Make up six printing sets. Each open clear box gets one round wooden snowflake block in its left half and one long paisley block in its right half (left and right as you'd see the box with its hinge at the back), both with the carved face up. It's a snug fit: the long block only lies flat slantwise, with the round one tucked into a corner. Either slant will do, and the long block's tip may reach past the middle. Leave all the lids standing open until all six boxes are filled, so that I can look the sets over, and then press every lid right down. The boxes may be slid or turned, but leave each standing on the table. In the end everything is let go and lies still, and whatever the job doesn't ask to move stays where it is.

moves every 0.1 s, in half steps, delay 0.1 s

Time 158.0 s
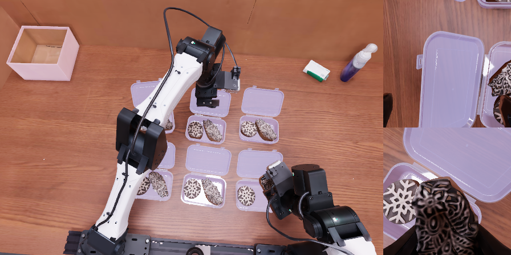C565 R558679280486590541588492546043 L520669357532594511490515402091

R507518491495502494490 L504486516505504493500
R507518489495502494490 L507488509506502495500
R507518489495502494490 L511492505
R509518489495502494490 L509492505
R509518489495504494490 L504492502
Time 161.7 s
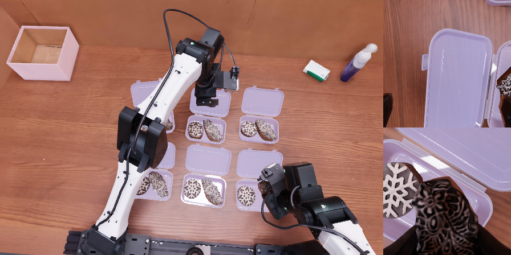C565 R559687277491596527589495546043 L520671359533594512490516402091

R492530499484494502490 L504482500
R492522497488494503490 L502482500
R492518499490494503490 L502482500
R494516501492496503490 L502482500
R494514501494496503490 L502482500
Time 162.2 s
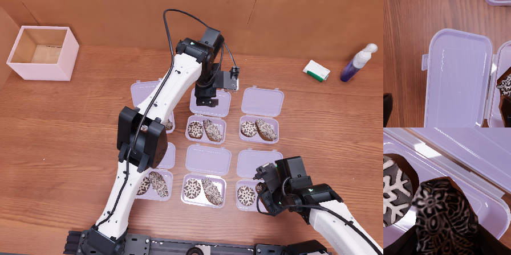C565 R559694277493598516589499546043 L520671359533594512490516402091

R494514501494496503490 L502482500
R496516500492498503490 L502482500
R496512498492498501490 L504482500
R496506498 L504482500
R496500500 L502482500
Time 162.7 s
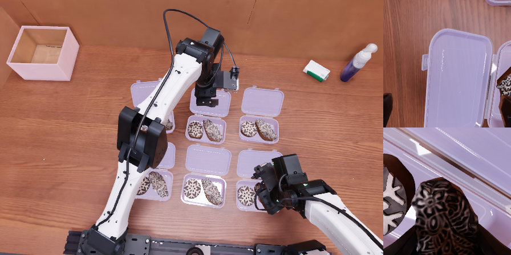C565 R559697277493599513589500546043 L520671359533594512490516402091

R496500500 L502482500
R496498502 L502482500
R496500500 L502482500
R496500500 L502482500
R496500500 L504484500
R496500500 L502490500
R496500500
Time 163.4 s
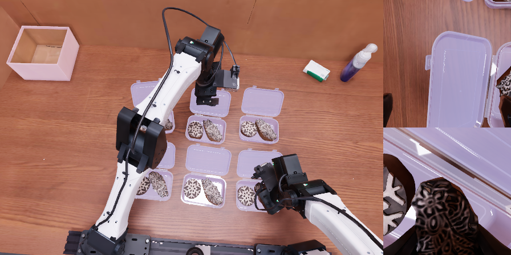C565 R559697277493599513589500546043 L520669359534593513490517402091

R496498502
R496498502
R496498502500498502514
R496498502500498502508
R496498502500498502507
R496498502
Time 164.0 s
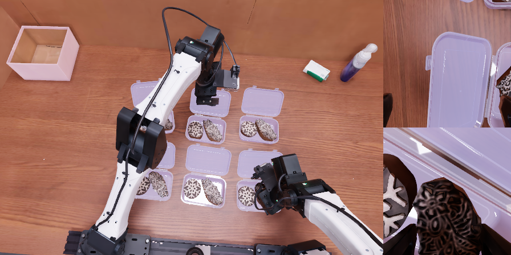C565 R559697277493599512589500546052 L520669359534593513489517402091

R496496502
R496496502
R496496502
R496496502
R496496502
R496472504513500505500
R497448506523502507500
R489422511527498509500
R481414514523494509500
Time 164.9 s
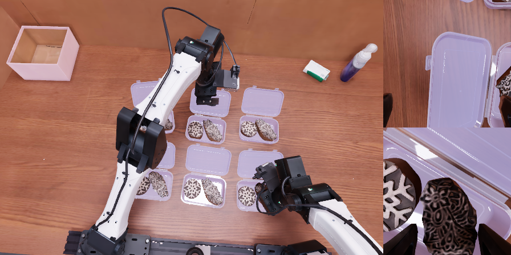C565 R559692277492598519588499547051 L520669359534593513489517402091

R465424526513482509540
R450432540507472507540
R440444543501466508519
R436452541497462508500
R431452546499460510500
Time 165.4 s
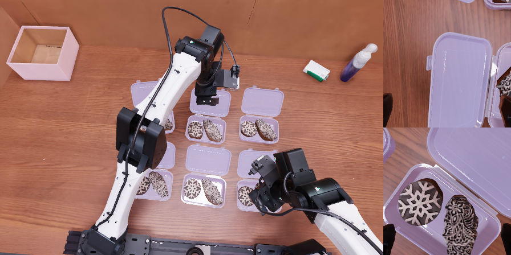C565 R551680281485596521581500559090 L521669359534593513489518402091

R427454547501458510500
R425456547501456512500
R427458545501456510500
R427460545499456510500
R425462545499456510500
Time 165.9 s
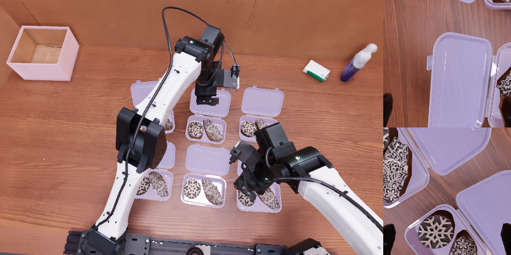C565 R538674290476596513562505579090 L521669359534593513489518402091

R425464545499456510500
R424464543499456510500
R426466541499456510500
R430468540499456510500
R451476528501468508500
